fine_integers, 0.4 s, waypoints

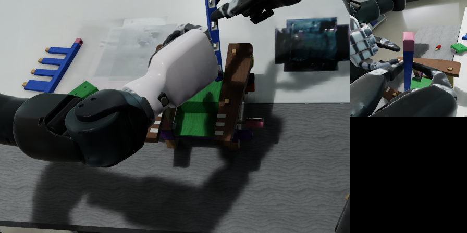R 527 -53 246, -52 79 -33, 85 43 -30, 11, tips 3 93 172, 5 130 183, -7 91 119, -28 92 121, -46 95 119. L 467 -16 221, 80 35 -48, 38 -92 -4, 26, tips 14 104 164, 16 154 170, 22 103 108, 41 105 108, 58 110 105. Camera -27 -184 720, 58 25 -77, 16 -97 -19
52733,-5276,24590,-11764,-15307,-4500,1100,262,9307,17151,527,12951,18267,-735,9055,11913,-2751,9233,12148,-4588,9497,11928,46734,-1557,22115,-24740,-4686,-14601,2593,1372,10401,16369,1607,15449,17006,2173,10276,10794,4125,10536,10843,5792,10991,10464

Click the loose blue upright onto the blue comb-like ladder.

52360,-4263,24783,-11274,-14265,-4521,0,262,9283,17159,527,12956,18269,-735,9057,11908,-2752,9233,12148,-4588,9497,11928,45689,-4286,20447,-22441,-3104,-16205,3098,1372,10457,16355,1607,15410,17001,2173,10276,10793,4125,10536,10842,5792,10992,10464
